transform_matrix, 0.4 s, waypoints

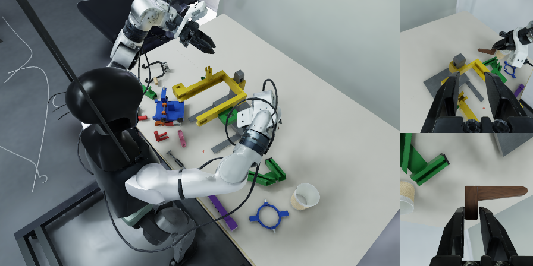R 398 -194 203, 42 -10 -90, 65 73 22, 16. L 370 64 345, 49 -72 -49, -73 -64 22, 30. Camera -35 -357 824, 34 40 -85, 76 -65 0
right matrix: -0.633 0.648 0.424 0.398 0.678 0.728 -0.103 -0.194 -0.375 0.222 -0.900 0.203; gripper: 0.016
left matrix: 0.478 -0.731 0.486 0.370 -0.252 -0.645 -0.721 0.064 0.841 0.222 -0.493 0.345; gripper: 0.030

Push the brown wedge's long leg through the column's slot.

right matrix: -0.711 0.276 0.647 0.419 0.241 0.960 -0.145 -0.133 -0.660 0.053 -0.749 0.258; gripper: 0.000
left matrix: 0.476 -0.734 0.484 0.370 -0.250 -0.641 -0.726 0.064 0.843 0.224 -0.489 0.345; gripper: 0.031
